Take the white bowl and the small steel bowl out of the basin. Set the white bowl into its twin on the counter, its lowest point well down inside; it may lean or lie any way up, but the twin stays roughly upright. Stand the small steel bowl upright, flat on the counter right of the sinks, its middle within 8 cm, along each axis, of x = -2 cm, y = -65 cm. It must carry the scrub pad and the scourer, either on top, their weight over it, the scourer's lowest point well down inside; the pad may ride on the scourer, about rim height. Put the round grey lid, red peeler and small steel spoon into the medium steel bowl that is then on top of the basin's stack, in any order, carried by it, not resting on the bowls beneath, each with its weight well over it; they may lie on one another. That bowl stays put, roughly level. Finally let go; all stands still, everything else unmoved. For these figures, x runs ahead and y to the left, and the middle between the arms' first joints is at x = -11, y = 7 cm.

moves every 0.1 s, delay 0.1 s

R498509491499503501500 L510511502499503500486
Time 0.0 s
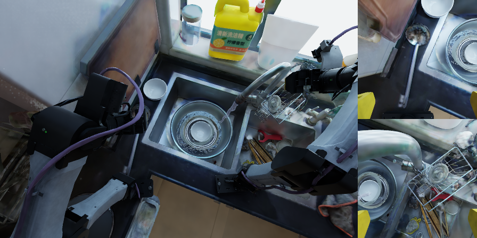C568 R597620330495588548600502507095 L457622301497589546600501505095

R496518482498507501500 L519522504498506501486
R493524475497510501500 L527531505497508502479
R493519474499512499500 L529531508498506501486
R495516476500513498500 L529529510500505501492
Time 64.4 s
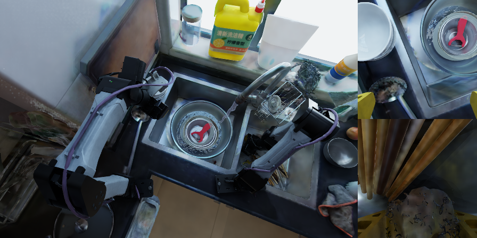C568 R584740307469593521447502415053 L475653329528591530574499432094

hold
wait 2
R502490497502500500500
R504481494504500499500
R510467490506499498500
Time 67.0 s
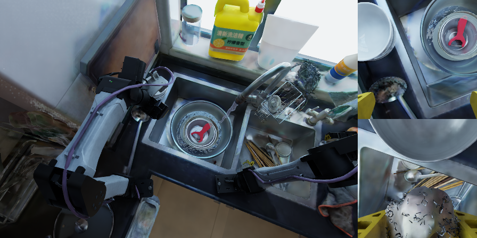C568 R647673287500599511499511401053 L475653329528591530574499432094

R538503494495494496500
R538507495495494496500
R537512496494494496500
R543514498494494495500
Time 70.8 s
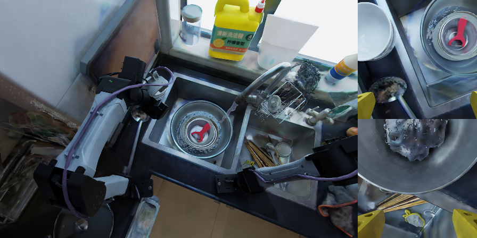C568 R650682281504600497519497402065 L475653329528591530574499432094

R479500504499490492500
R469507503498488493500
R480501504499490494500
R485502505499490492500
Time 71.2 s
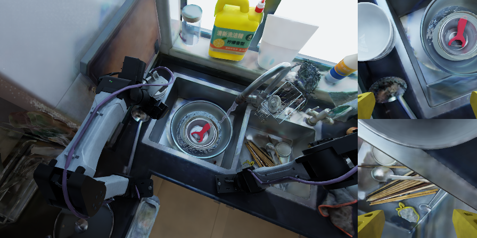C568 R639686280504600495528494404065 L475653329528591530574499432094

R485506505499489492500
R474512504498488493500
R483506505499490494500
R487507505499490493500
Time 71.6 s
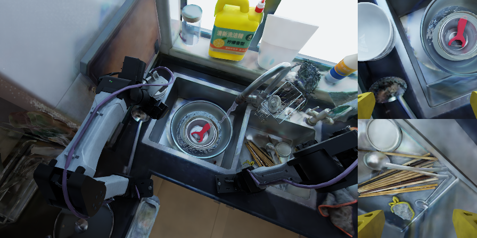C568 R629692279506600493537491408065 L475653329528591530574499432094

R486510505499489493500
R477516505499487494500
R484509506499489495500
R488510506500489495500
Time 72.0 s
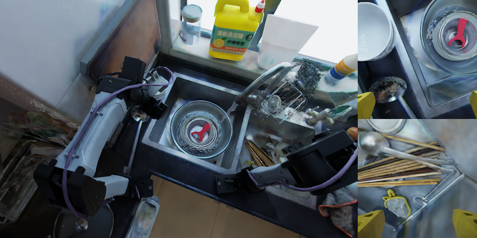C568 R620699278507599490547488412065 L475653329528591530574499432094

R488513506500488496500
R480520505499486498500
R485513505499489498500
R487514506500488499500
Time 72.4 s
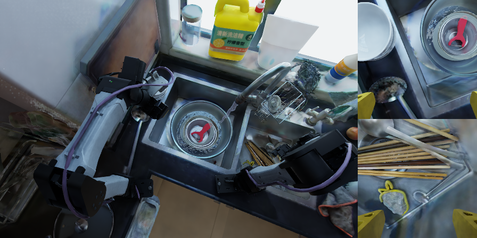C568 R612705277507599489556487418065 L475653329528591530574499432094

R486518506500487501500
R478524504499485503500
R472529502498484506500
R473529502499483506500
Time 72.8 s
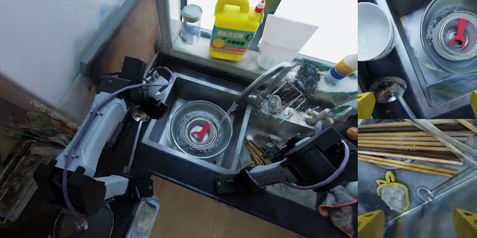C568 R605712277504599487567487426065 L475653329528591530574499432094

R477527504500484506500
R479525505502485505500
R482522506503486505500
R484519505504488504500
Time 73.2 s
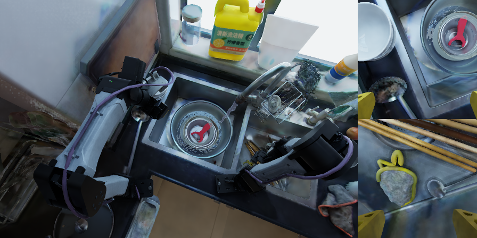C568 R596721274498598482578490438065 L475653329528591530574499432094

R487516506504489504500
R493510507504492502500
R494508507504493502500
R494507506504494502500
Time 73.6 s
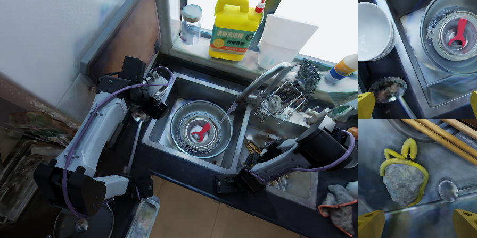C568 R592726273496598483583494445065 L475653329528591530574499432094

R491507504503495503500
R490507504503495504500
R491506504503495503500
R491506504503495503500
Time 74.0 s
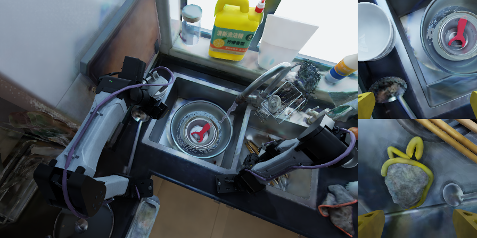C568 R590729273495598483585496448065 L475653329528591530574499432094

R490506504503495504500
R492504504503496503500
R494502505503497503500
R496500505503498502500
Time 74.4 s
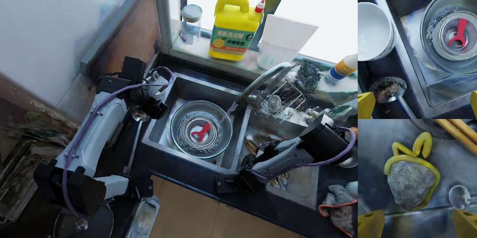C568 R589730272494598484587498451065 L475653329528591530574499432094

R496500505502498502500
R496500505502499502500
R495500504502499502500
R496500503
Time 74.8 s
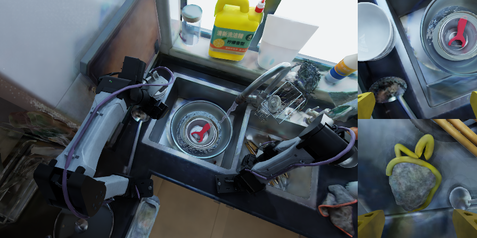C568 R589731273494599485588498452065 L475653329528591530574499432094

R497500502
R498500501
hold
hold
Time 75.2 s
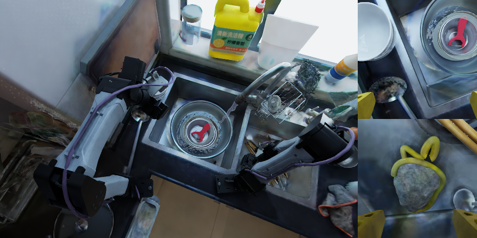C568 R588731274492599486588500452065 L475653329528591530574499432094

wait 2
R499511500499502500500
R499523500499504500500
R500529501500505500500
R507529505502505497500
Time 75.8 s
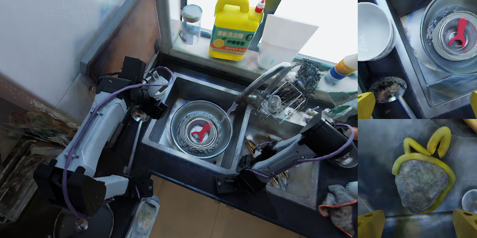C568 R585735272488598483588502452065 L475653329528591530574499432094

R513519509504504494500
R514512510504504494500
R511507508503503495500
R508506505502503497500
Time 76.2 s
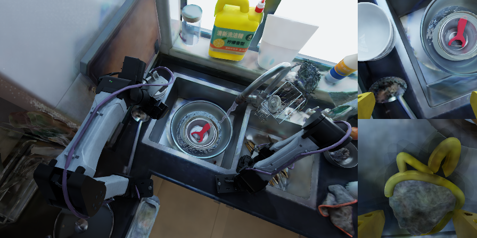C568 R586741273490598485587501450065 L475653329528591530574499432094

R505506503501502498500
R505505503501502498500
R505504503501502498495
R505502503501502498495
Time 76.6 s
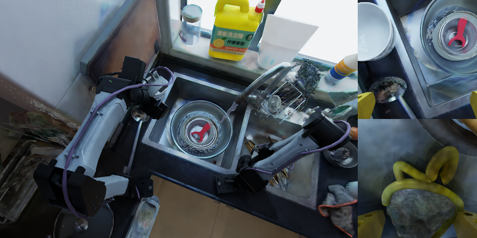C568 R587742274491598485587501450065 L475653329528591530574499432094

R505502503501502498494
R504501502501502499494
R504501502501502499494
R503501502501502499494
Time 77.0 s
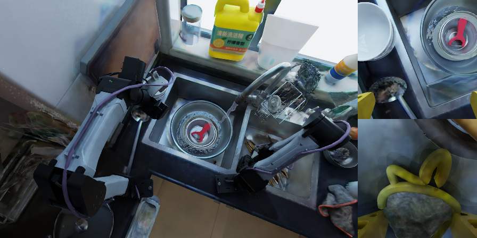C568 R587742274491599486586501450057 L475653329528591530574499432094

R502501501500502499494
R501501501500501499494
R501500500500501500495
R501500500500500500495
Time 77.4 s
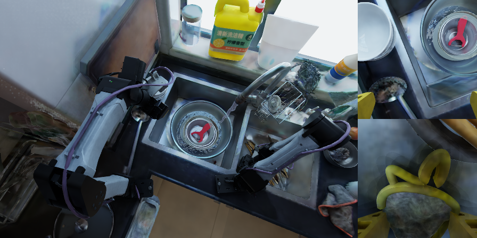C568 R587742274492599486586500449053 L475653329528591530574499432094

R501492500500500500507
R501483501
R501471502
R499462501
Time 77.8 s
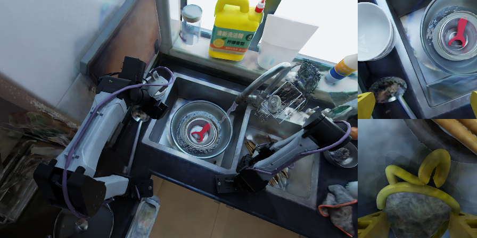C568 R589740275493599487586500448053 L475653329528591530574499432094

R494471496
R488484491497500504500
R485494489496500506500
R487496491496500505500
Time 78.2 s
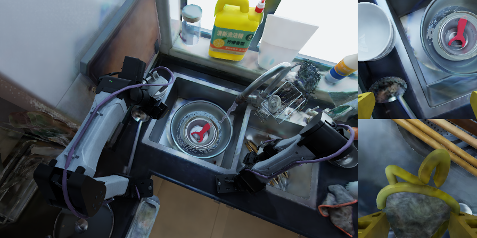C568 R590733277495599489585499448053 L475653329528591530574499432094

R492497494498500503500
R495497496
R497497498
R499498500
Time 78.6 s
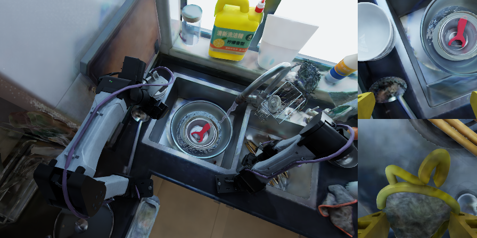C568 R588732275492599487585500448053 L475653329528591530574499432094

hold
hold
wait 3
R510489501
R519477502500501501500
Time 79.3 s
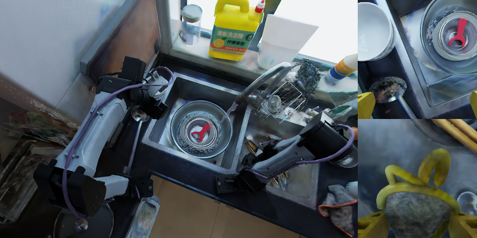C568 R588732275491599486585500448053 L475653329528591530574499432094

R530462502500501502500
R538454501500501503500
R536447496500500506500
R530444492500500509500
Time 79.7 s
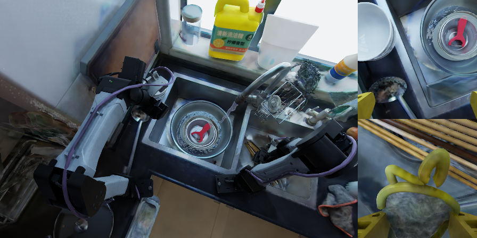C568 R601720278495599491583499444053 L475653329528591530574499432094

R528443490500499511500
R528443492501499511500
R531444493503499510500
R533445495504499508500
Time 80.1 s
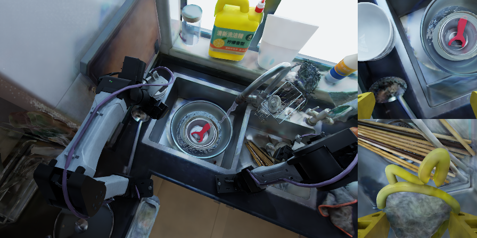C568 R616702278492600494581503441053 L475653329528591530574499432094

R538448496504500506500
R541453498504500506500
R537468499503501506500
R533479500502501505500
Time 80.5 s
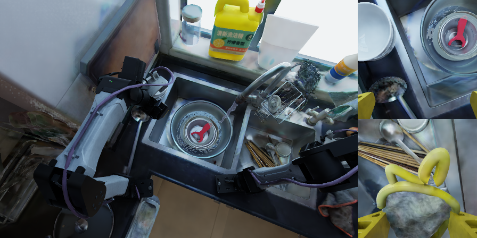C568 R633684278494600499579505440053 L475653329528591530574499432094

R529485500502501505500
R522491501501501504500
R527493502501501501500
R531494503501502500500
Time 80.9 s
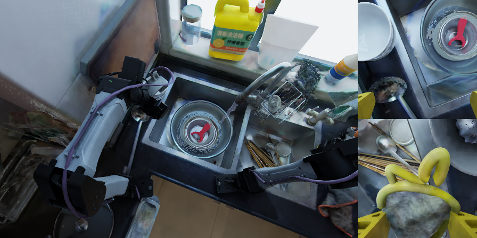C568 R644678279493600501578506438053 L475653329528591530574499432094

R540494504501503499500
R535496503501503498500
R534500503501503498500
R535502504501503498500
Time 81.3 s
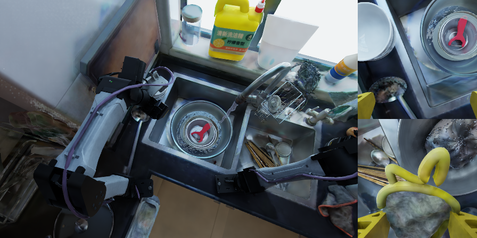C568 R655674281496600502578504437053 L475653329528591530574499432094

R540504506501503497500
R533505504501503497500
R524512502500503499500
R519516501500503499500
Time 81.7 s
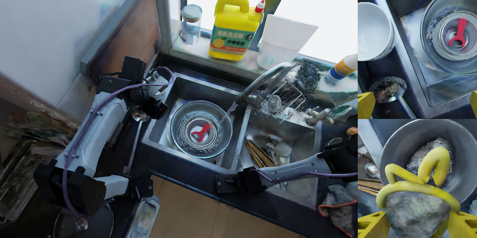C568 R665674284501600503577502436053 L475653329528591530574499432094

R519519501
R519519501
R519515501500502497500
R516514501500502497500
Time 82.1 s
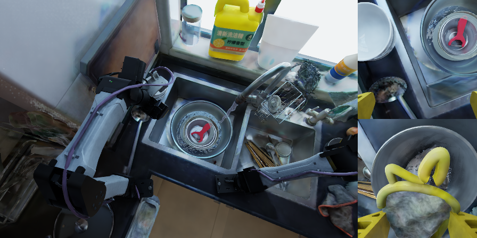C568 R668677285499600503576502435053 L475653329528591530574499432094

R513513500500502497500
R511516499
R509519499
R507521499
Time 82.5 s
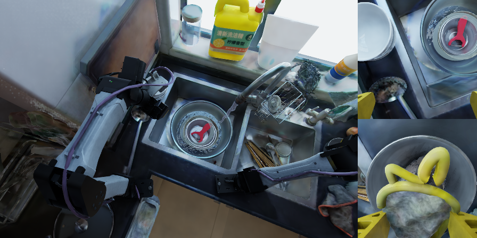C568 R670678285502600504576501435053 L475653329528591530574499432094

R507519499
R508516499500501499514
R508514499500501499514
R507513499500501499509
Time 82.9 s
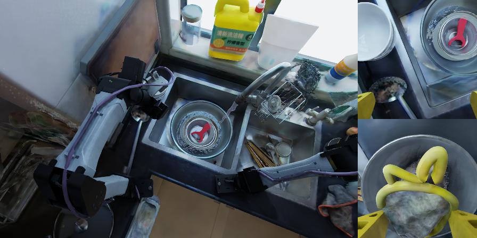C568 R670681285502600504576501434062 L475653329528591530574499432094

R507512499
R506512498
R507511499
R506510499
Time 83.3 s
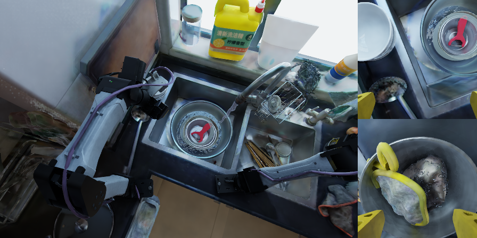C568 R670681285502600504575501434066 L475653329528591530574499432094

R504508498
R503503498
R502499499
hold
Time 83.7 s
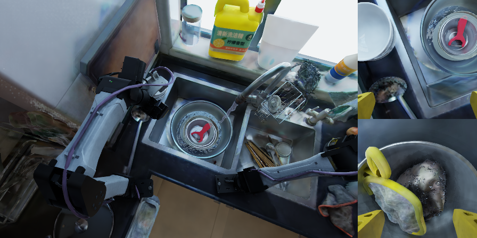C568 R671684285502600504575501434066 L475653329528591530574499432094

hold
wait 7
R499484500
R498470500
R486467500503505494500
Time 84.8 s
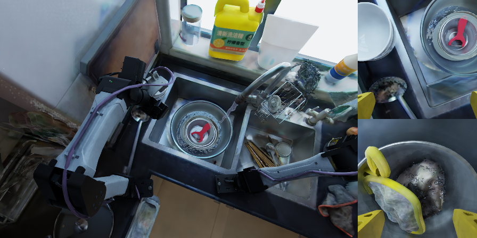C568 R672683285502600504575501434066 L475653329528591530574499432094

R472472499505510489500
R459484499507514485515
R468485503510516477515
R478492508511517471508
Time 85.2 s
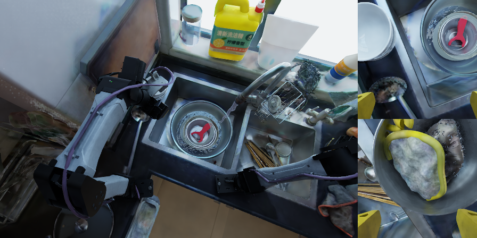C568 R658679281506600505568499427076 L475653329528591530574499432094

R482499512512516470500
R497497514509511475500
R502499514509512476514
R501502514508513475514
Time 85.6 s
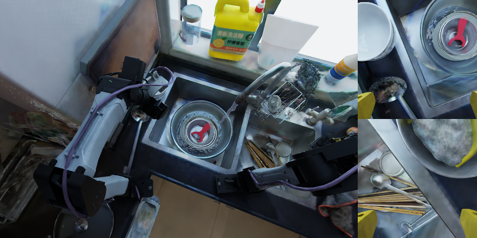C568 R646682282525596510557494418083 L475653329528591530574499432094

R493505512507512478508
R492508514507512479500
R499509516508513478500
R496515517508514478500
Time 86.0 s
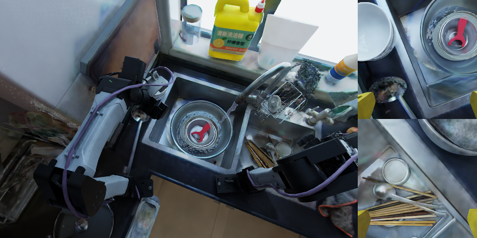C568 R638689285538592512547491412094 L475653329528591530574499432094

R498519517509515479500
R504519517510515479500
R509520517511515478500
R512513514509513482500
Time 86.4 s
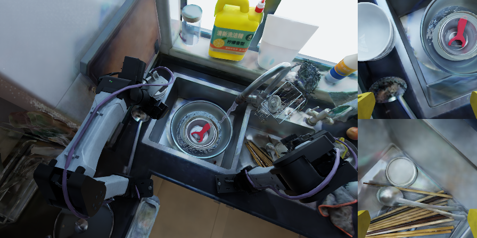C568 R630700288549587511537491408094 L475653329528591530574499432094

R514514513509512483500
R519515514510512482500
R516525515510512483500
R512517512509509485500
